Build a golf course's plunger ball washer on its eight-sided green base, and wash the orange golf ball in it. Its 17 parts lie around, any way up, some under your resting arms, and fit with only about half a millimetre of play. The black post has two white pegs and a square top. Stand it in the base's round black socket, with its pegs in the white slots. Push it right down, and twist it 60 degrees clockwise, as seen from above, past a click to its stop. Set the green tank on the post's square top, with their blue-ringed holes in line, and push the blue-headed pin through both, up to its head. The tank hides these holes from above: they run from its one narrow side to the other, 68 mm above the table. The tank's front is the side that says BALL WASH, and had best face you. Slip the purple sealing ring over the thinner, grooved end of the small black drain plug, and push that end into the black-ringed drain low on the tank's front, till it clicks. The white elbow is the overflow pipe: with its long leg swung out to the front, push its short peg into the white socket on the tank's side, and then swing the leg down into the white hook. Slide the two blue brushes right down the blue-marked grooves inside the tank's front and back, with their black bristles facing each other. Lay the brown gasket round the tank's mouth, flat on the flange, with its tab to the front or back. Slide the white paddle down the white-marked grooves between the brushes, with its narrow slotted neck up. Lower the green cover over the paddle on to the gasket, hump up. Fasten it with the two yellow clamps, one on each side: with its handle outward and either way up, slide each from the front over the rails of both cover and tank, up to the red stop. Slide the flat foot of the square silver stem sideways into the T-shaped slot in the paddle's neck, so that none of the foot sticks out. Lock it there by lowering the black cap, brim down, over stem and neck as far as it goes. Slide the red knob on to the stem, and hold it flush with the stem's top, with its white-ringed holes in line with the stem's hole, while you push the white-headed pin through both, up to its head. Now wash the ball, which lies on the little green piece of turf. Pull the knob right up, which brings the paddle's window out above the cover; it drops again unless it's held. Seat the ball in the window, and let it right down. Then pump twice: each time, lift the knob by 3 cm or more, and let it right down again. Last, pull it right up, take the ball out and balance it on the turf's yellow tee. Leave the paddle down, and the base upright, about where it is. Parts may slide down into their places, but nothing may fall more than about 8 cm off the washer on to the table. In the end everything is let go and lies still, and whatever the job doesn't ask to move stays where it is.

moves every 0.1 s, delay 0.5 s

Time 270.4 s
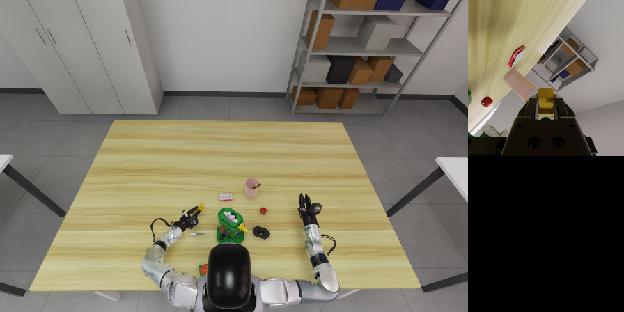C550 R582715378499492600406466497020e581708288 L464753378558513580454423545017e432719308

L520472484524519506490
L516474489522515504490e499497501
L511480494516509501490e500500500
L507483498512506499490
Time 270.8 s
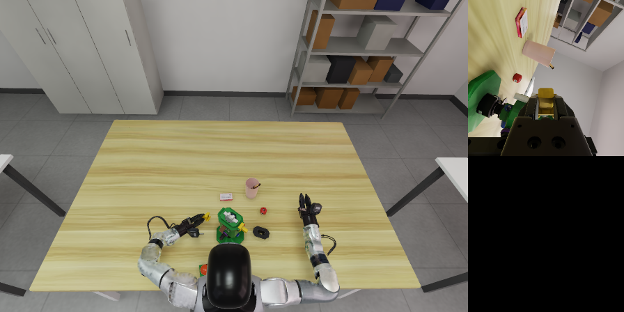C550 R582715378499492600406466497020e581708288 L472748367580509559487406532017e430715308

L504491499506503499490
L502494501503501499490
L500496502
L500496502
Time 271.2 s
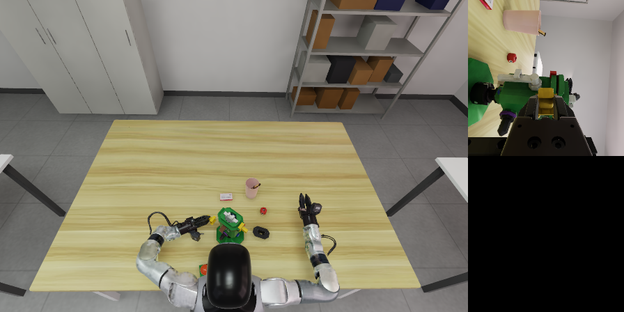C550 R582715378499492600406466497020e581708288 L479740362591503540500400507017e429712309

L500496502
L500496502
L500497501
hold
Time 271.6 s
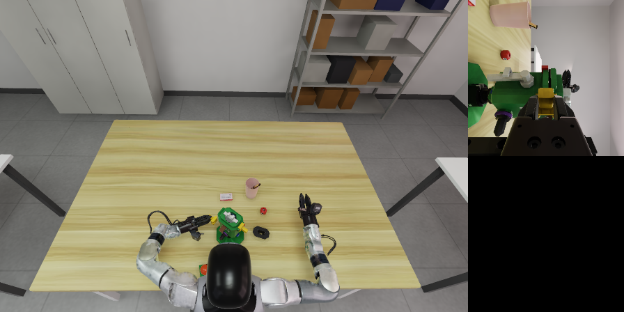C550 R582715378499492600406466497020e581708288 L480738361593501536501400500017e430712309

hold
hold
hold
hold
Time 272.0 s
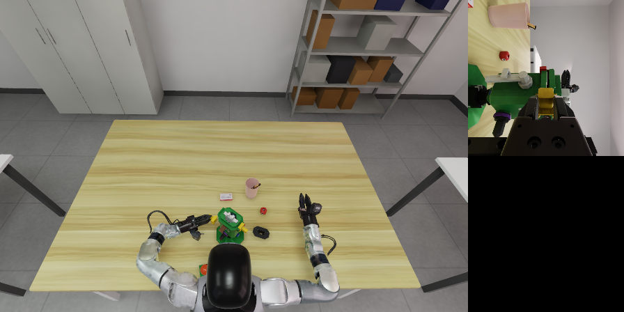C550 R582715378499492600406466497020e581708288 L481737361593500536501400499017e430712309

hold
hold
hold
hold
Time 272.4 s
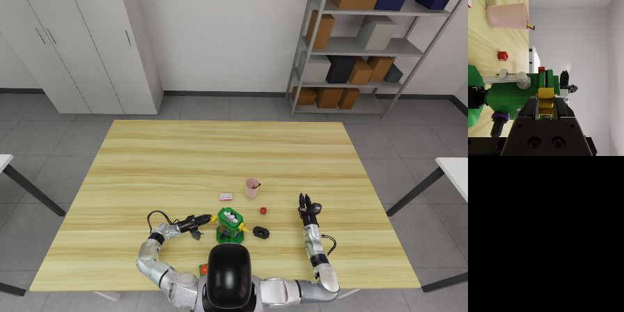C550 R582715378499492600406466497020e581708288 L481736361593499536500400499017e430712309

hold
L500500503498500499490
L501500505497500498490
L501500504
hold
L501500502
L501500503
L502500503
L502500503
L503500503
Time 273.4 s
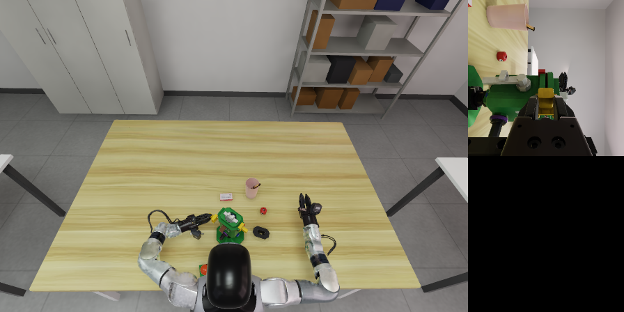C550 R582715378499492600406466497020e581708288 L481737362593498537497400502017e431712310

L503500503
L504500505500501501490
L505500506500502501490
L505501506
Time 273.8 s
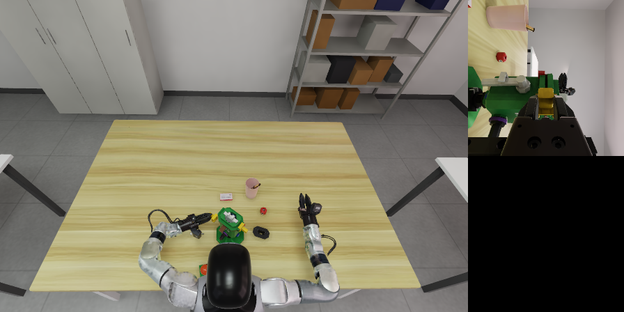C550 R582715378499492600406466497020e581708288 L481736363593498537497400502017e431713311

L504501505501503501490
L504501506501503501490
L504501505500503502490
L503501505
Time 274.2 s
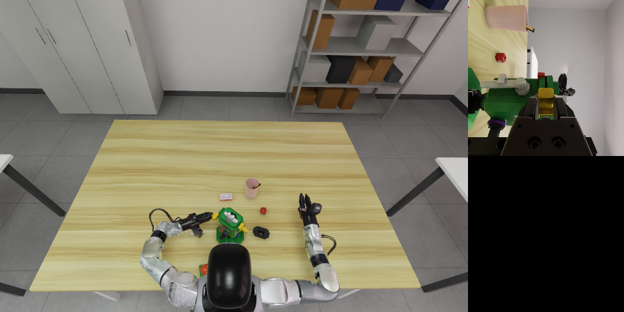C550 R582715378499492600406466497020e581708288 L482736364593498537497400502017e432713312

L504501505500503501490
L504501504
L503501504
L504501504500502502490
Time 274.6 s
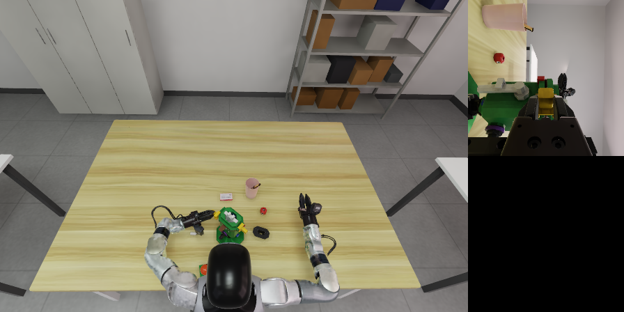C550 R582715378499492600406466497020e581708288 L484736366594498534497400502017e435714315

L504501504
L504501504500503502490
L504501505500503501490
L503502504
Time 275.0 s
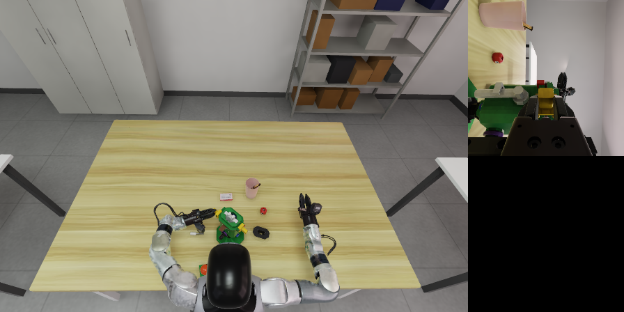C550 R582715378499492600406466497020e581708288 L485736368595497532496400502017e439714318

L502502504500502502490
L504501504500503502490
L503501504500502503490
L500500500500500500490
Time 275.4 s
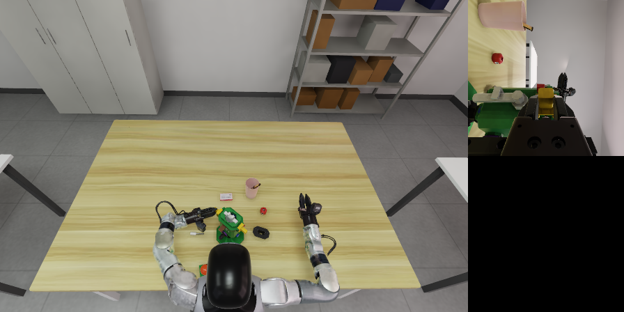C550 R582715378499492600406466497020e581708288 L487736370595497530496400502017e442714321

L500500500
hold
hold
hold
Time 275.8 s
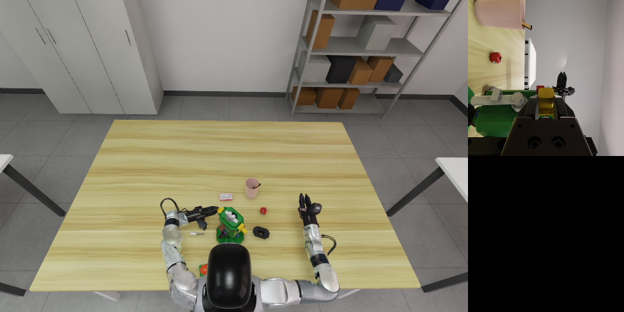C550 R582715378499492600406466497020e581708288 L488736371596496528496400502018e448714324

L501500500500501502514
L502499500500501502505
hold
hold
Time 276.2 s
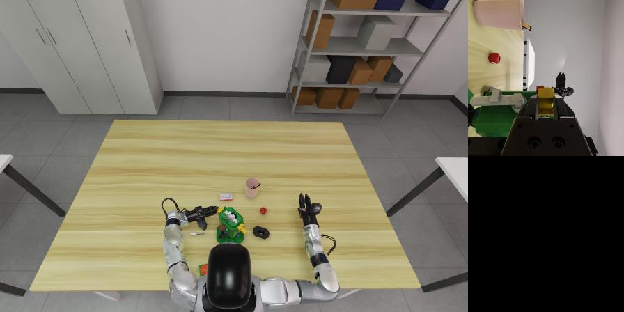C550 R582715378499492600406466497020e581708288 L488737371596495529494400502018e450714325

hold
hold
hold
hold
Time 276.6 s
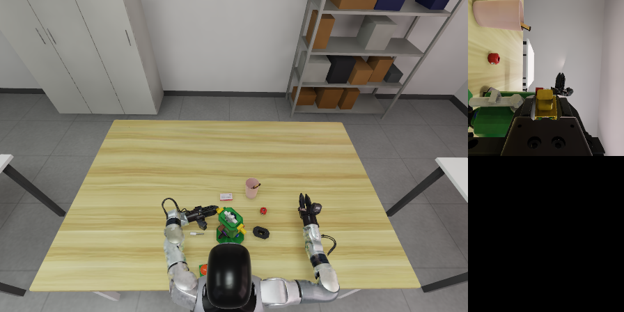C550 R582715378499492600406466497020e581708288 L488737371596495529494400502024e450714325

hold
hold
hold
L497501499
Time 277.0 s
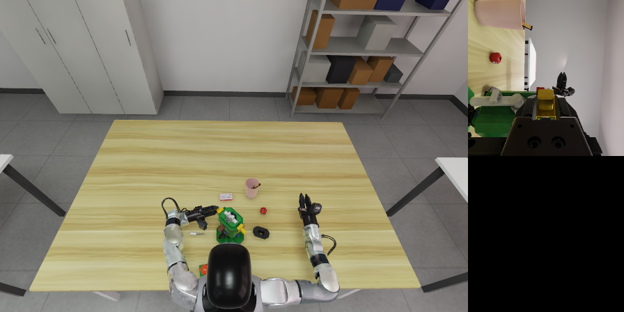C550 R582715378499492600406466497020e581708288 L488737371596496529495400503022e450714325

L494501498
L488501496
L484503494
L479507493500498498500
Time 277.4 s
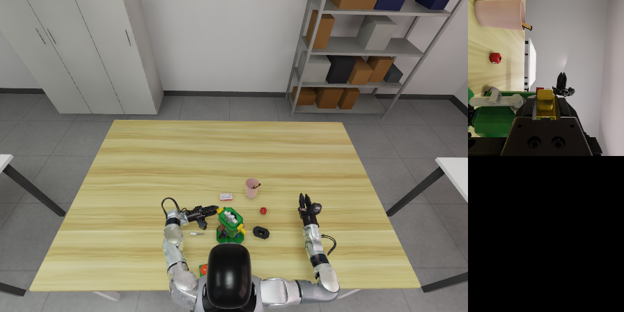C550 R582715378499492600406466497020e581708288 L488736371596496529495400503022e449714325

L477511492500495495500
L480510489503492491500
L487506486505492489500e465513472
L501492486511492486478
L515485487514494487478
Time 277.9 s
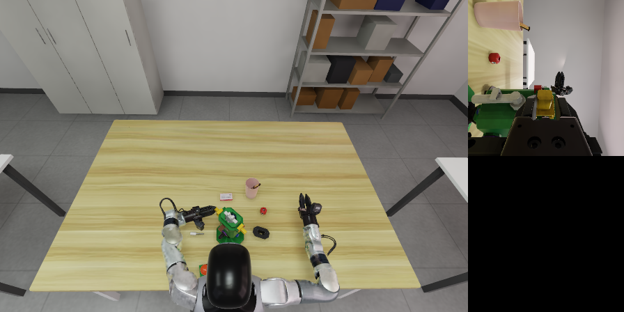C550 R582715378499492600406466497020e581708288 L484736370596494529494400501022e448714324

L518484495515490491491
L521486500514488492500
L515490505510488494500
L509494506507490496500
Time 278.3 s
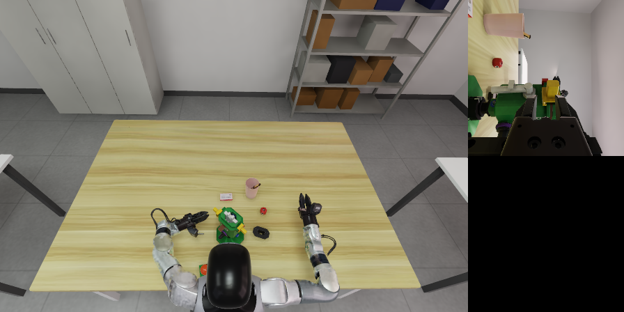C550 R582715378499492600406466497020e581708288 L477740366591486538485401498016e440718317

L504497504503494498500
L502499501501497499500
hold
hold
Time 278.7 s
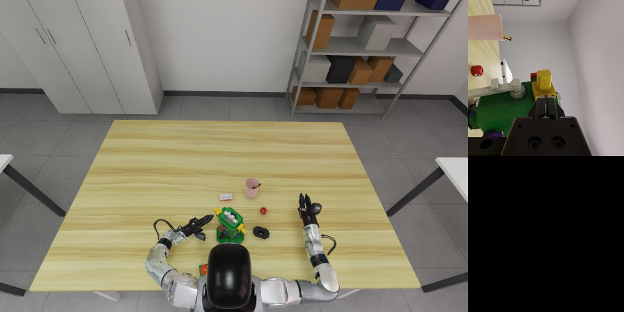C550 R582715378499492600406466497020e581708288 L483737363585471544476405482000e434722309

hold
hold
hold
hold
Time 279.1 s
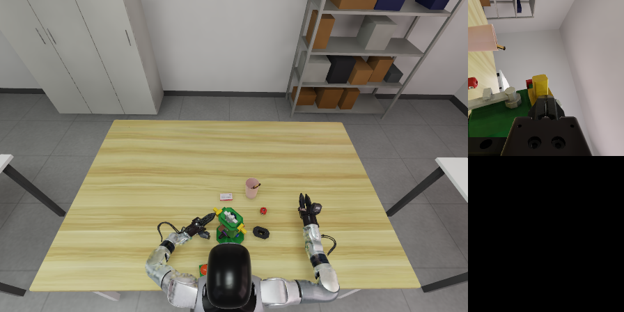C550 R582715378499492600406466497020e581708288 L485735365581467548476406476000e435723308

hold
hold
hold
hold
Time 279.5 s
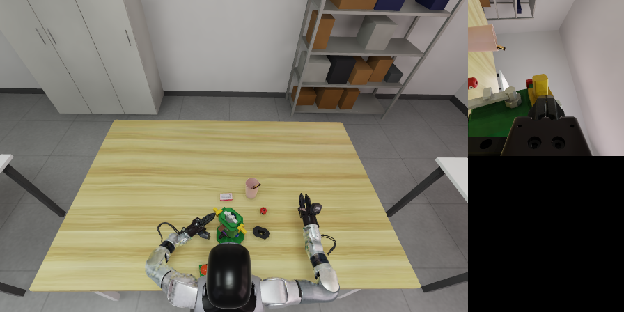C550 R582715378499492600406466497020e581708288 L484735365581467548476406476000e434724308

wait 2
L502500502
L504500505
L504500504
L505500505
L506500505500500499500
L505500505
L506500504
L506499505
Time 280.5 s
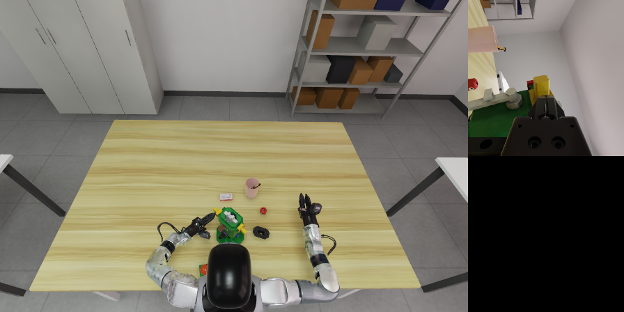C550 R582715378499492600406466497020e581708288 L485736365581467549476406476000e435724308

L506499504
L504499504
L504499503
L505499503
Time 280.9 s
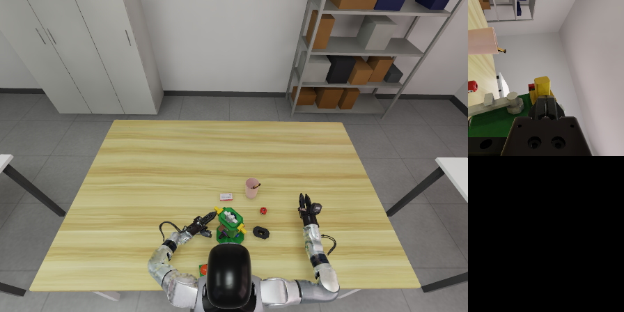C550 R582715378499492600406466497020e581708288 L486736367580466549476406476000e436725309

L505499503
L505499503
L505499503
L506499503
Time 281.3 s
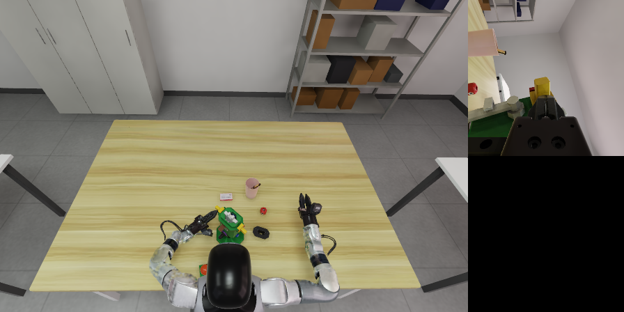C550 R582715378499492600406466497020e581708288 L487736368580466550476406475000e437725310

L506499503
L505499502
L504499501
L505499500
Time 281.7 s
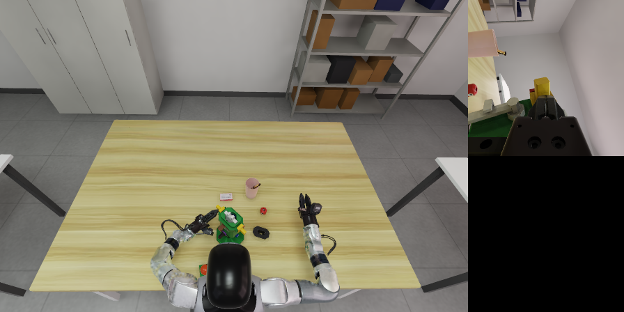C550 R582715378499492600406466497020e581708288 L487736369580466550476406475000e438725311

L505499500
L504499500
L503500500
L502500500
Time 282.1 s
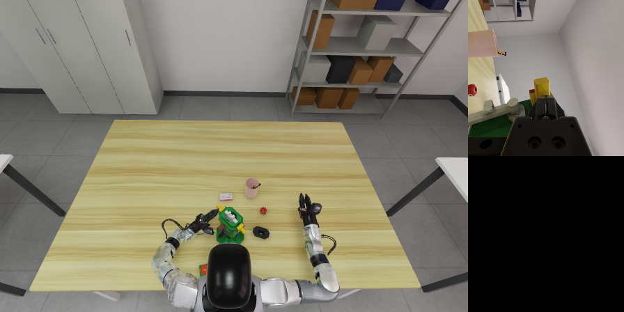C550 R582715378499492600406466497020e581708288 L488736370580466550475406476000e439725311

hold
hold
hold
R495503500499498499514 L499500498
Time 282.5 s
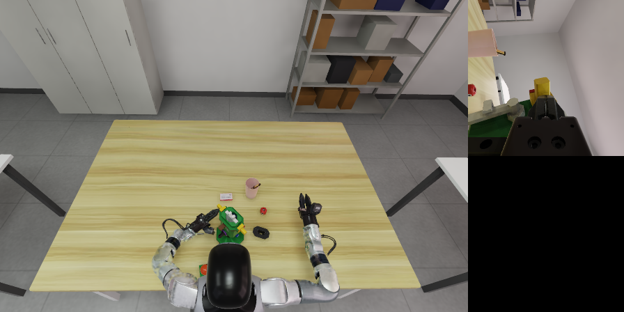C550 R582715378499492600406466497020e581708288 L488736370580466549475406476000e439725312

R489505499499496499514 L497500496
R480509498498492499509 L492500491
R474513498497489499500 L487500487
R458521494497481497500e498513497 L479496495499494495500
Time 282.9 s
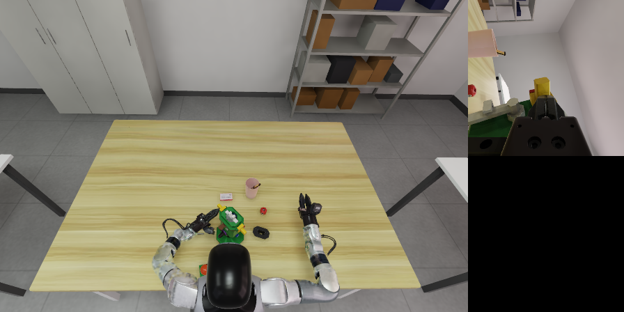C550 R582715378499492600406466497020e581708288 L489736370580466549475406475000e439725312

R445528490497474495500e496517498 L475490506498488490500
R439531483500467490500 L464481521495480481500
R440530480504464486500 L454476529493475476500
R446539476506463482500 L446474530493473471500
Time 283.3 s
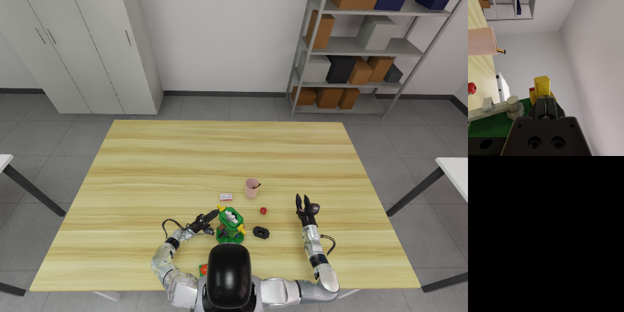C550 R578716378494493600406466492033e580709288 L488736368581467549476406476000e438725311

R451544474507463480500 L443472527493472469500
R458548471505463478500 L439474521493473467500
R460552468503463477500 L436475517493475466500
R462554464501463477500 L432479511493476466500
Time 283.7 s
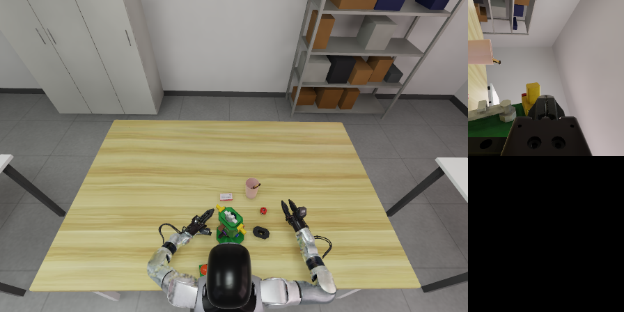C550 R560724374463496593411473463034e579714288 L480733371568459561466409477000e436726307

R463555462499463477500 L430481506492478466500
R466553459497463478500 L431485499491481464500
R468550458496462478500 L432487495491484463500e488497480
R471546457496462479500 L438488490490490462500e486494477
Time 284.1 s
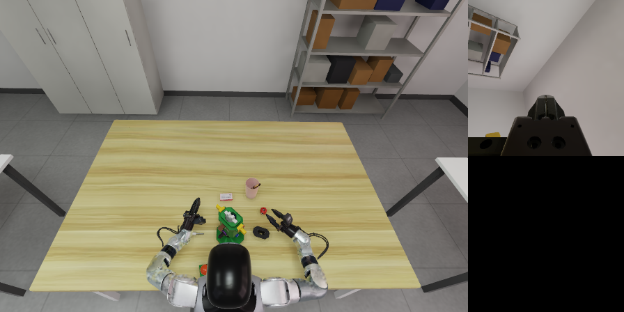C550 R543738366426501568432495426034e576721292 L463725379529449581443423471000e435728303

R473543456495461480500 L442486487491495461500
R476537456496461480500 L456482486493504463500
R479533458496461480500 L468483486493511463500
R479527459498460481500 L482483490496518466500
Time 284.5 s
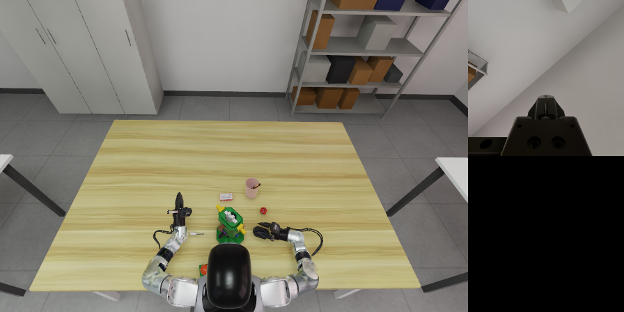C550 R531754354407523530471509405034e571725299 L441720381487455589423448463000e432727298

R478523461500460482500 L491482494498522467500
R480516466502464485500 L497485500501521471500
R480511470503468488500 L496488503502518475500
R484507478503477492500 L496494504502512483500
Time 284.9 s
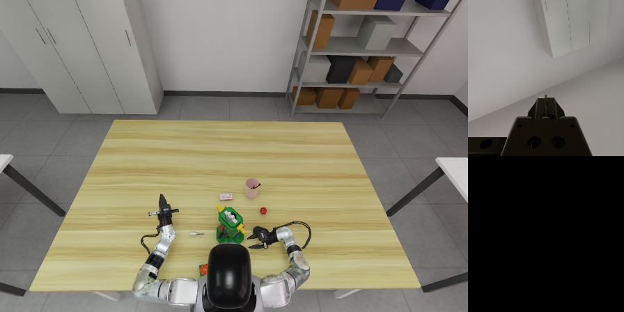C550 R521767341412545487518507402034e565726307 L424718377469479593408482466000e427724290

R488504484503483495500e492492512 L495496503501508489500
R493502491502491497500e496492509 L495497501501503495500
R495501493500495499500 L494498499
R497501495 L494498498
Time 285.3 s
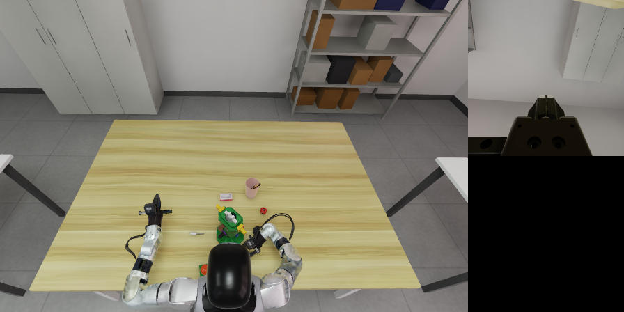C550 R514773329435561454559501419034e559726313 L423715376489491599402519491000e423718285

R497499497 L494498498
R497499498 L494498499
R496499498 L494498499
R497499499 L495499499
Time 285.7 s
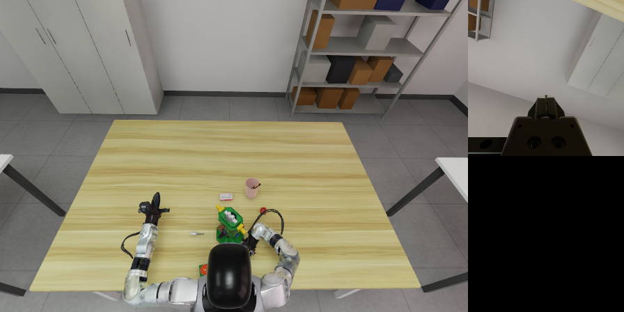C550 R511775325449567446572500431034e557724316 L423714377499490600406534502000e423718286

R498499499 L497500499
hold
hold
hold
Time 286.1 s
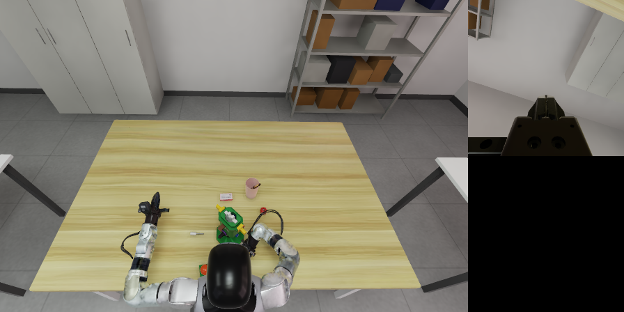C550 R511775324449567446572499431034e557724316 L423713377499489599406534502000e423718285

hold
hold
hold
hold
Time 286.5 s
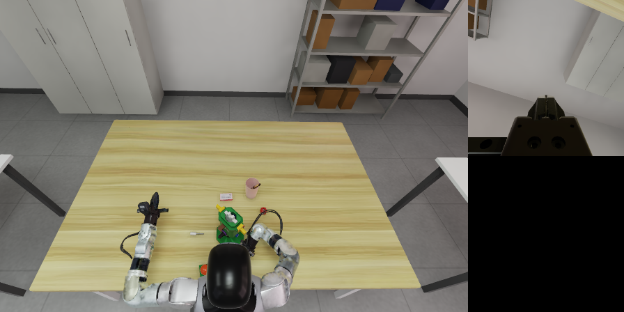C550 R511775324449566445573499432034e557724316 L422714377497490599406534501000e423718285

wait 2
R497504497
R494507494
R493509492
R495509492
R496508493
R498506494499499500500
R498506494
R498506495e497498503
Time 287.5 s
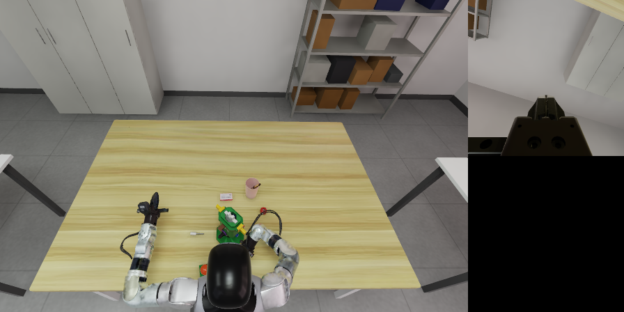C550 R509776324448566446572500431034e556724316 L422713377497490599406533501000e423718285

R498506495e498498503
R497506494
R498504496500500500466
R499503497500500500466
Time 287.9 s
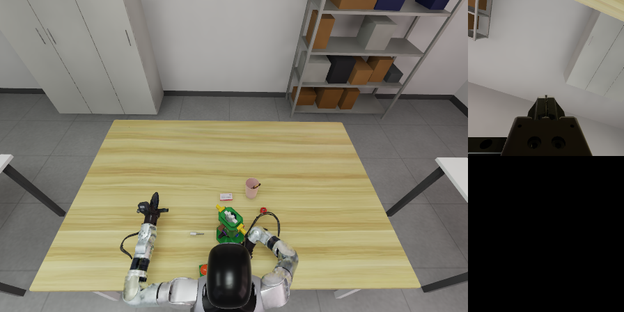C550 R508778322448566445573500431034e556725316 L422713377497490599406533501000e423718285

R500502498500500500480
R501502498500500500488
R501502498499500500488
R501502498499499499488
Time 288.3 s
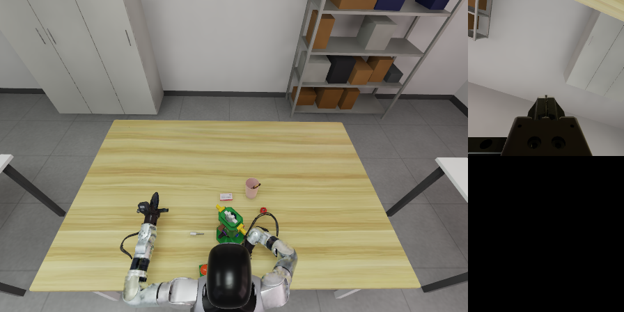C550 R507779321449566445573500432027e555725317 L422713377497490599406533501000e423718285

R501502498
R501502498
R501501499
hold
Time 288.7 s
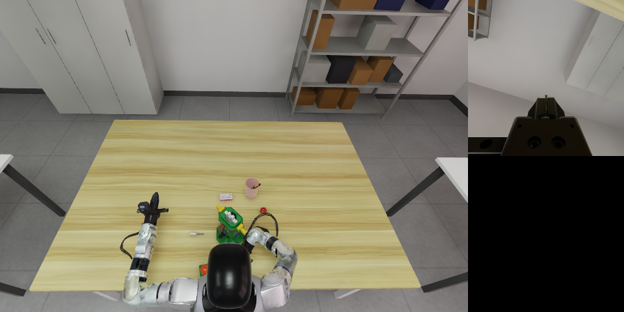C550 R506779321448566445573500431013e555725316 L422713377497490599406533501000e423718285

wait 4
R501498499
R501495499
R501488499
R499482499
R501476500501503503490
R504474500501507504490
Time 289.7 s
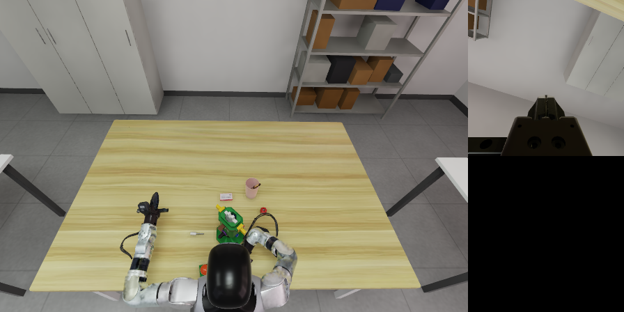C550 R506779320448566445573500432013e555725316 L422713377497490599406533501000e423718285

R517474503506516505490
R528476504509523506490
R540471509520520502490
R539463513528512499490
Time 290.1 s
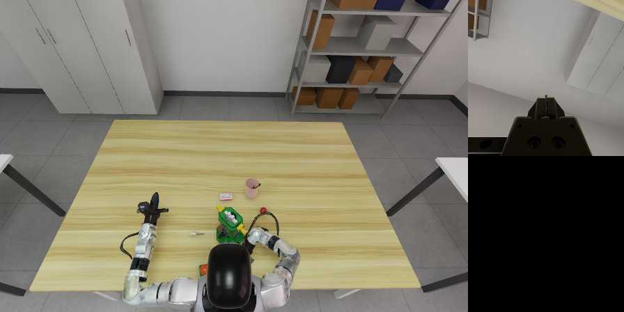C550 R508776320450566445573498431013e559723316 L422713377497490599406533501000e423718285

R532459518535499493490
R523461519536490491490
R514463523536483489490
R512465525535481487490
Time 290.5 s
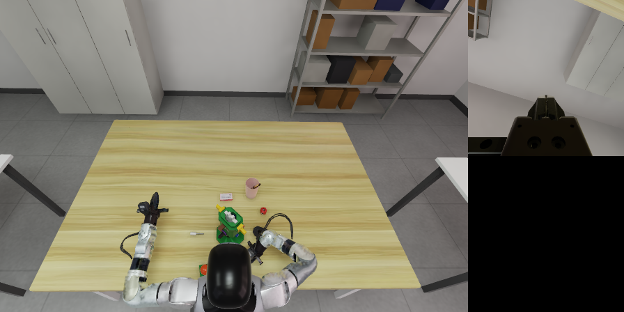C550 R518769321439570462556504417013e571714308 L422713377497490599406533501000e423718285

R507465529534479486490
R505466531534478486490
R502465534534478486490
R502464535534479485490
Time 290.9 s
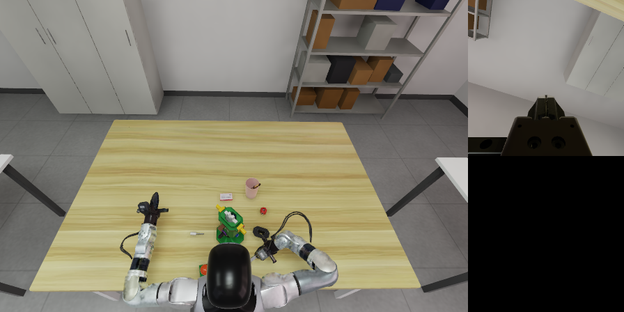C550 R531756327446584493557531424013e579698297 L422713377497490599406533501000e423718285

R497461538534479486490
R494459538534479486490
R489458539534478487490
R487456540534479486490
